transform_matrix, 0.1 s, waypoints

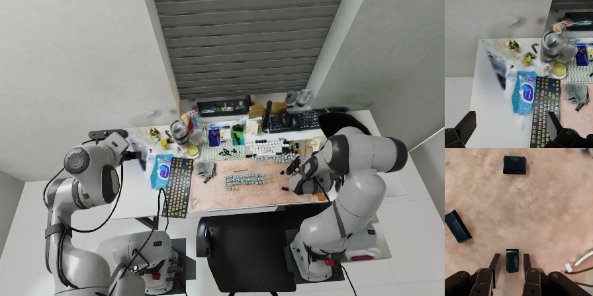R 318 -397 14, -1 0 -100, 68 -73 0, 31. L 349 410 458, 48 1 -88, -1 -100 -1, 88. Camera -110 40 1320, 47 -2 -88, -7 -100 -2
right matrix: 0.735 0.678 -0.010 0.318 0.678 -0.735 -0.005 -0.397 -0.010 -0.003 -1.000 0.014; gripper: 0.031
left matrix: 0.876 -0.006 0.483 0.349 -0.010 -1.000 0.006 0.410 0.483 -0.010 -0.876 0.458; gripper: 0.088

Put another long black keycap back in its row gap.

right matrix: 0.734 0.680 -0.004 0.318 0.680 -0.734 0.002 -0.397 -0.001 -0.005 -1.000 0.016; gripper: 0.032
